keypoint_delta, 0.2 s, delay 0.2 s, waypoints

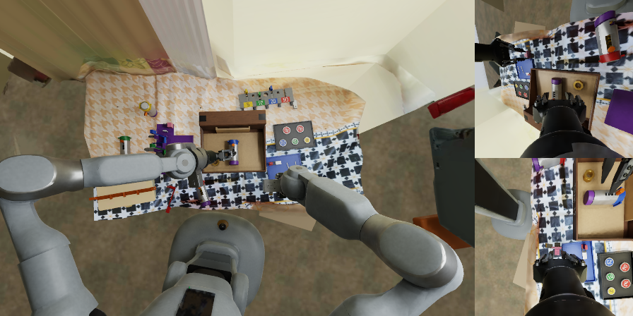R 154 1064 3, -7 100 0, -2 0 100, 24. L -33 1023 125, 49 85 19, -86 50 -3, 55. Camera 1082, 0 99 11, 100 0 0

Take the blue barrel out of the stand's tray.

R500490500501501495502501504 L501500500504497500496502500
